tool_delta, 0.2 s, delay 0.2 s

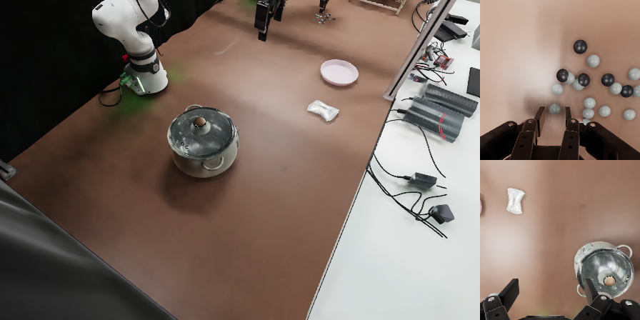R 83 391 671, -1 100 9, -48 7 -87, 88. L 518 836 1660, -1 100 1, -51 0 -86, 31. Camera 855, 0 84 54, 100 0 0

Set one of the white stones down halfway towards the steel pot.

L504499509500502499499
